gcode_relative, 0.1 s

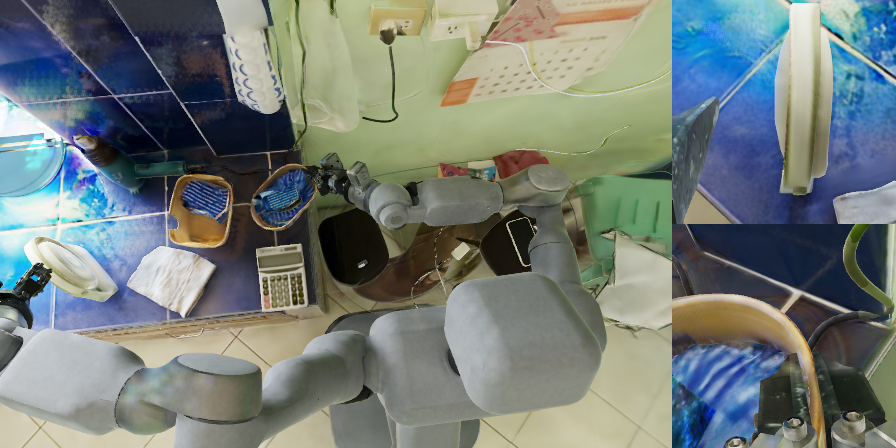R 494 256 508, 57 63 -52, 68 -72 -14, 8. L 238 820 736, 51 42 -75, 64 -77 0, 75. Camera 63 222 1569, 25 -3 -97, -12 -99 0

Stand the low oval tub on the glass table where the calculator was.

T1 G91 G1 X-2.1 Y-6.1 Z4.6 A-0.1 B0.1 C0.5 S0.0
T2 G91 G1 X0.0 Y0.0 Z0.0 A0.0 B0.0 C0.0 S74.6
